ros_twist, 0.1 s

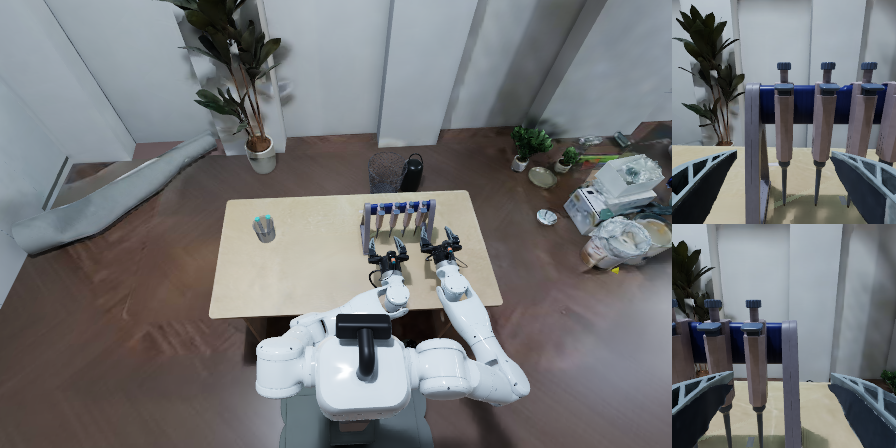R 550 -307 230, 99 9 -6, 9 -100 -1, 78. L 517 -112 214, 99 10 -8, 10 -100 -1, 77. Camera -183 43 1381, 55 2 -83, 2 -100 -1

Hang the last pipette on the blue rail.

finished: true
